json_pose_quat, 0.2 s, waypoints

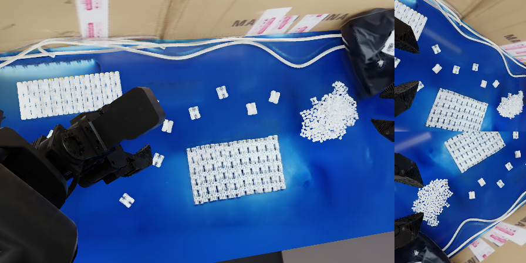R 268 -284 142, 18 29 -94, 86 -51 1, 43. L 276 123 116, 20 -49 -85, -92 -39 1, 46. Camera 184 179 851, 11 -20 -97, -14 -97 19
{"right": {"position": [0.268, -0.284, 0.142], "rotation": [0.084, -0.856, -0.486, -0.155], "gripper": 0.043}, "left": {"position": [0.276, 0.123, 0.116], "rotation": [0.154, 0.802, -0.529, 0.228], "gripper": 0.046}}

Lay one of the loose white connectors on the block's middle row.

{"right": {"position": [0.266, -0.285, 0.141], "rotation": [0.085, -0.856, -0.486, -0.153], "gripper": 0.045}, "left": {"position": [0.283, 0.111, 0.100], "rotation": [0.146, 0.765, -0.597, 0.193], "gripper": 0.045}}
